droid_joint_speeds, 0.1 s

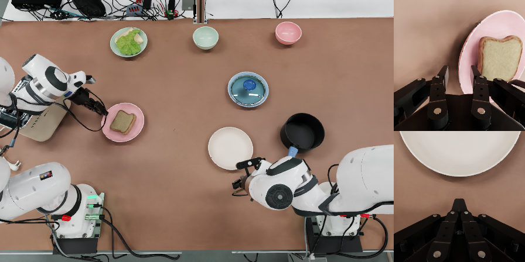R joints 9 -6 72 -163 -42 165 105, 81 -156 55, 29 9 -95, 27 -96 -1, 1. L joints 25 12 -23 -145 -32 140 52, 397 472 41, -17 -43 -89, -34 -82 46, 38. Camera -77 25 1033, 36 1 -93, -1 -100 -1

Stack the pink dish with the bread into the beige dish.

[-0.01, 0.00, 0.01, 0.00, 0.01, 0.00, 0.00, 0.99, 0.01, 0.03, -0.01, 0.00, 0.00, 0.04, 0.01, 0.56]
